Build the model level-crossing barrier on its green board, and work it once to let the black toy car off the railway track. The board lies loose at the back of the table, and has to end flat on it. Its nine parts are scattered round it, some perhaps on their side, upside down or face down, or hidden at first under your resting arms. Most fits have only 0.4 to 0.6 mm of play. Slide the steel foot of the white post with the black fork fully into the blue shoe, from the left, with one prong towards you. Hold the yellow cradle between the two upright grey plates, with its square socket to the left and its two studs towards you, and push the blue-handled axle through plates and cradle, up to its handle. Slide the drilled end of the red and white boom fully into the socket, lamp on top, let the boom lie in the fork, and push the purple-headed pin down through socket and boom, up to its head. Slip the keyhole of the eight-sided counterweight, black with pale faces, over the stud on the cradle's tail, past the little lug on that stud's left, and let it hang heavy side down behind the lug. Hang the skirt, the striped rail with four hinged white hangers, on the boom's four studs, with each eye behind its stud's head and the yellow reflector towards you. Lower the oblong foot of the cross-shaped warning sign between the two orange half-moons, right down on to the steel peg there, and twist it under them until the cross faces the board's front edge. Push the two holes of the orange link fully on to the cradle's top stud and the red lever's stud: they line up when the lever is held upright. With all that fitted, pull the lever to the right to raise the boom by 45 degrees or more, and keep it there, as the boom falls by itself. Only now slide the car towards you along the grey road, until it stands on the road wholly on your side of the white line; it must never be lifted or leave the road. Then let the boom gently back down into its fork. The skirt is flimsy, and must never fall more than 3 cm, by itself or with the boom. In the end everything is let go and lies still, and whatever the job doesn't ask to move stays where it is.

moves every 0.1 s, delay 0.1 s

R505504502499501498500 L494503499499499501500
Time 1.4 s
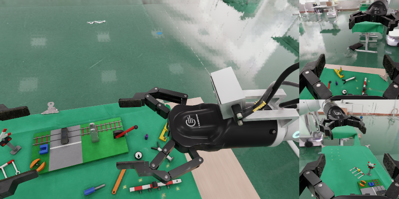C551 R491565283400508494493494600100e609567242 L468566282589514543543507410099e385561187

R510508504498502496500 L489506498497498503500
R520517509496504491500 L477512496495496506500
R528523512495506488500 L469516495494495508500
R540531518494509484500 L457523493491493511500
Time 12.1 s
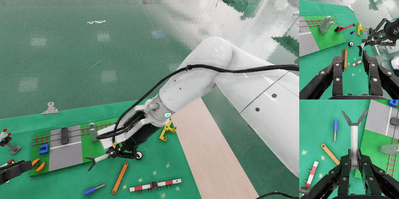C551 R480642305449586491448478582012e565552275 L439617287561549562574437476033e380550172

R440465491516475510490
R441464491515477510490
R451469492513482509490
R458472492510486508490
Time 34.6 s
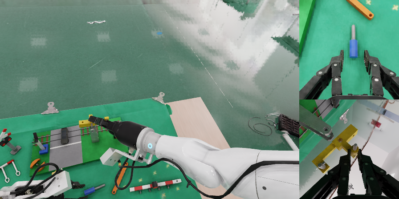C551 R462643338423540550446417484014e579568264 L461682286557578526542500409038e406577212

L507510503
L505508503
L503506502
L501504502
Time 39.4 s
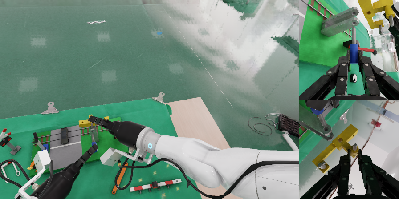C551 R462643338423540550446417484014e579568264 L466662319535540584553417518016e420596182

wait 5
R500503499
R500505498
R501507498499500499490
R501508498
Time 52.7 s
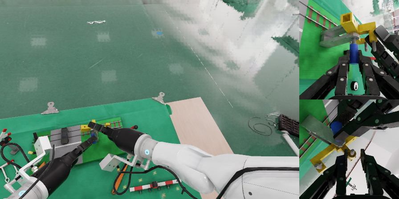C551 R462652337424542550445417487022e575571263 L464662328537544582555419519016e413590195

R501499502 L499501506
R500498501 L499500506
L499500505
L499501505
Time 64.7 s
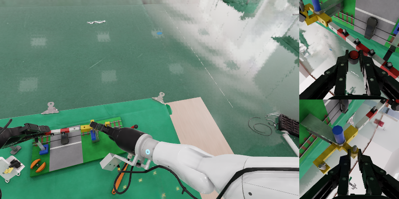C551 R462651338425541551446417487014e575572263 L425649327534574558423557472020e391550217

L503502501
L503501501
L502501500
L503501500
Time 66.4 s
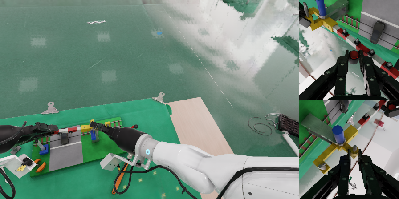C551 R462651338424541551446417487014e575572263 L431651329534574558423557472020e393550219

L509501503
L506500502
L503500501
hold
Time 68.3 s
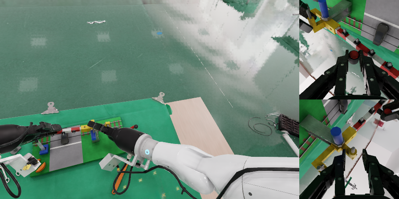C551 R462651337424541551446417487031e575572263 L433651330533574558422557472020e393550220

L499502499501500497490
L498505499502500495490
L498508498502498492490
L498508498502498491490
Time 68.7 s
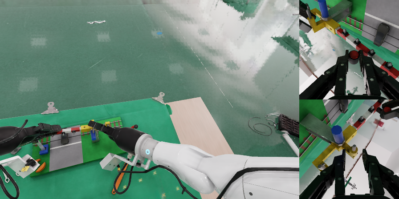C551 R462651338424541551446417487031e575572263 L433652330537571560424560475020e394554219

L498508498501498492490
L499507498501499493490
L500505498501499495490
L500503498501499496490
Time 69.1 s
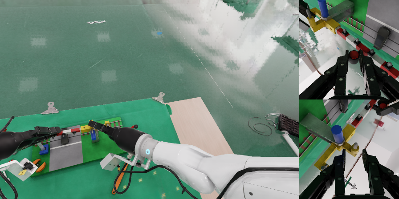C551 R462651338424541551446417487031e575572263 L432655330542567562430567476020e397561218

hold
hold
hold
hold
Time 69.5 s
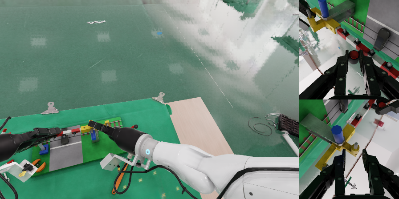C551 R462651338424541551446417487031e575572263 L432655330543565563432569476020e398563218

R502499498 L500500499500500499514
R505497497 L500500499500500499511
R509496495 L500501499499500500509
R513495493 L498503498
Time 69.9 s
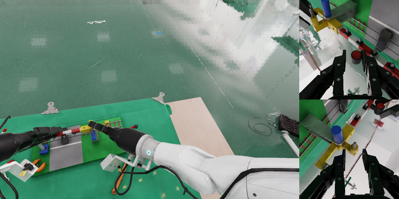C551 R463650336424541551446417486031e578571262 L433655330544564563433570476030e399563218

R517493490 L496500498
R520492489 L494497496
R523493490490505503500 L492495493
R526496491480508507500 L489494492
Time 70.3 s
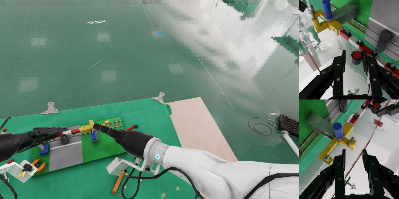C551 R469647332424542550446417489031e586570259 L433654329545564562433570476030e397562217

R533502496470515509500 L488492491
R540508501466518508500 L487491489500499501500
R541512503462523508500 L487492490
R542515505464524507500 L487494491
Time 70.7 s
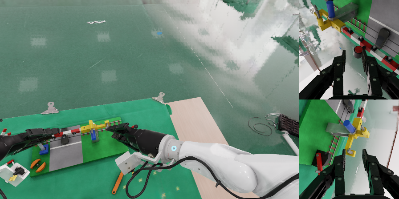C551 R482650330429554545461417538031e594562259 L431650325545564563433570476030e393560212

R541516507465528506500 L491497493
R541518508465531505500 L492498495
R539516514469532504500 L493499498
R535514517471534505500e487478514 L494500499
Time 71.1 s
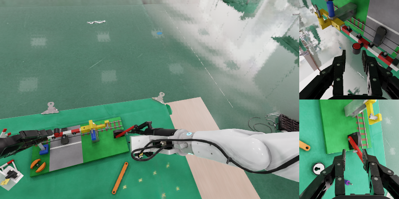C551 R500659331442571539495449586031e593549266 L429648323544564563433570476030e390558209

R533520514472536505500 L496501500
R531523515474536504500 L496501499
R524521515479532503500 L497501500
R518517514483528503500 L496501500
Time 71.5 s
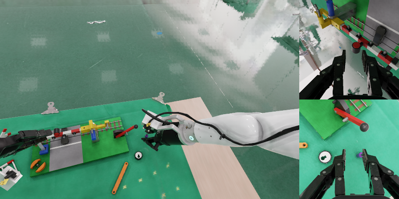C551 R514668336456582536546486588031e586543271 L428648323544564563433570476030e390558209

R511513508489519502500 L497501500
R507509506493513501500 L498501500
R503506501496506500500
R500502501
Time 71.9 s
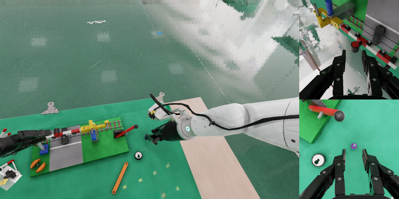C551 R519672340463586534567500574031e580543274 L428648323544564563433570476030e390558209

hold
hold
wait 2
R499503502
R498505503
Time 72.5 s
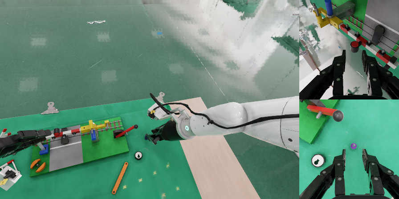C551 R519673340463587534568500574031e579544274 L428648323544564563433570475030e390558209

R496509503
R494512503
R494513503500501501500
R494513503
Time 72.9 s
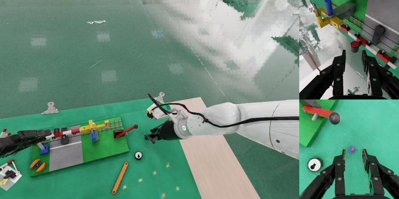C551 R517676342463586534568500574031e577548273 L428648323544564563433570475030e390558209

R495512503
R495511503
R495509501
R496507501
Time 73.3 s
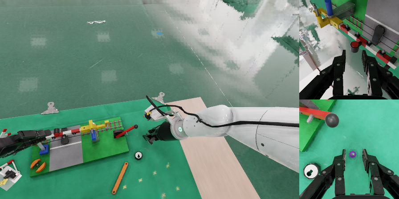C551 R516680343463586534568500573031e574553273 L428648323544564563433570475030e390558209

R497504500
hold
hold
hold
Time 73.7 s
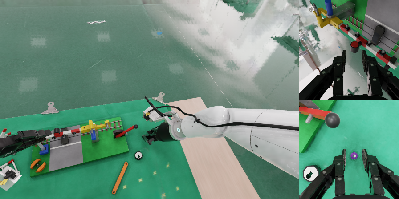C551 R515682343463586534568501573031e572555272 L428648323544564563433570475030e390558209

hold
R500500500500500500469
R500500500500500500469
R500500500500500500479
R500500500500500500488
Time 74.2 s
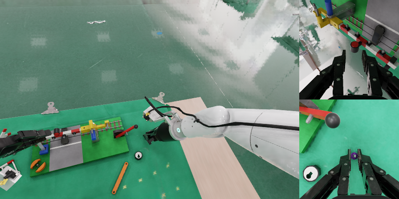C551 R515682343463586534568501573013e573555272 L428648323544564563433570475030e390558209

R500500500500500500488
R500500500500500500488
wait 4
R500496500 L500497498499497496500
R500493500 L501494496498494492500
R501487501 L502487493495489483500
R502483502500501501490 L503482491493485475500
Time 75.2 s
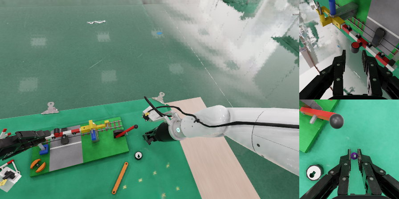C551 R514681343462586533568501573013e573554273 L428647322544563563437573471030e389558207

R496476495497501506490 L503478487490482468500
R491471489495502510490 L504477484488481464500
R479466481493502514490 L505473484488481462500
R470462477493500516490 L506473484488482461500
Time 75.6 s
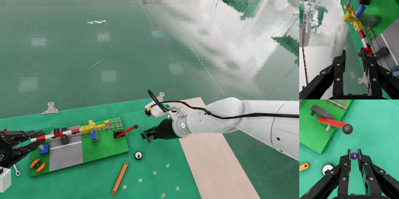C551 R510671339454584530568512572013e579549272 L430638316554549568489584447030e388561200

R460460477493499517490 L507473484488484461500
R457462479494498516490 L507472484488485461500
R452464480496497515490 L509475486490488466500
R450464481496497515490 L509479488492491472500
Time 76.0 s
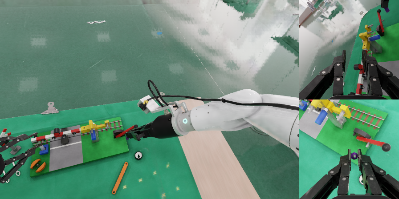C551 R494655330436573522561533572013e585550270 L433628309560530574545563437030e389566193

R449465482497497515490 L509484493495495480500
R448465483497497515490 L506488496497497487500
R447466482497497515490 L503493500499498493500
R447466483498496515490 L502496500
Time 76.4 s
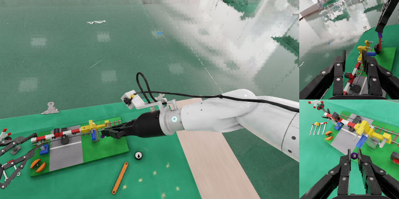C551 R473641324421559516550547573013e584554269 L436623306561521577564545437030e390569190

R448466483498497514490 L500497501
R448467483498497514490 L500497501
R454471485499497512490 L500498501
R462476487498498510490 L500498501
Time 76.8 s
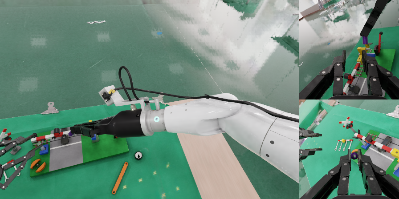C551 R452627318410543511536557574013e578560269 L436623306561520577565544437030e390569189

R474483491499499507490 L500498501
R482488494500499505490 L501498501
R492495497
R497498499
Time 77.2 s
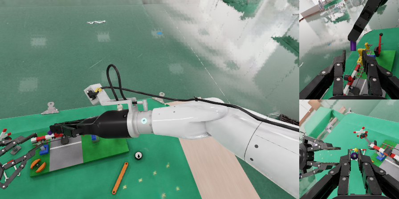C551 R443621315407535509530560574013e574563268 L436622306561519577565544438030e390569189

hold
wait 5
L501501502
L503501504
L506502508501500500500
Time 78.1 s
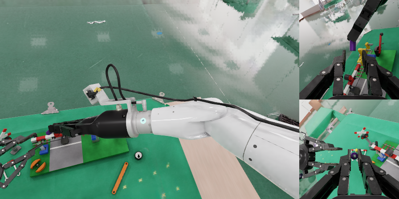C551 R442621314406534509529560574013e573564268 L436622307561520577565544438030e390569190

L509503510
L509503511501500500500
L508502511
L508503509
